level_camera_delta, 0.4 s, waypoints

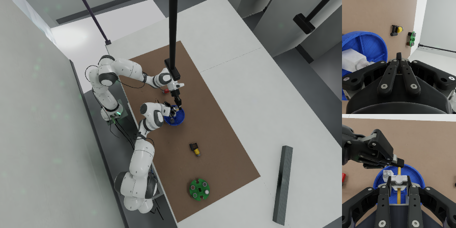R 24 1203 425, 58 77 26, 44 -2 -90, 31. L 78 1245 449, 31 45 -84, 23 -89 -39, 0. Camera 1453, 0 95 31, 100 0 0

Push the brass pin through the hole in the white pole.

R500500500500500500514 L500501502500500500499
